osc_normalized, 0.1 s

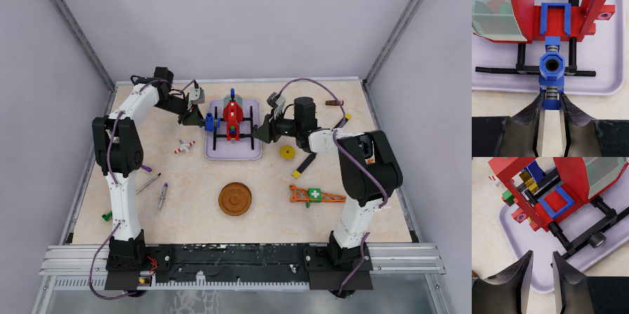R 411 -72 100, 40 86 -32, 80 -50 -34, 24. L 470 130 94, 4 -82 -57, -100 -3 -1, 16. Camera -114 -18 855, 49 2 -87, 0 -100 -2

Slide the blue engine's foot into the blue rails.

[0.000, 0.000, 0.000, 0.000, 0.000, 0.000, 0.47, -0.002, -0.015, -0.009, 0.006, 0.007, 0.002, 1.00]
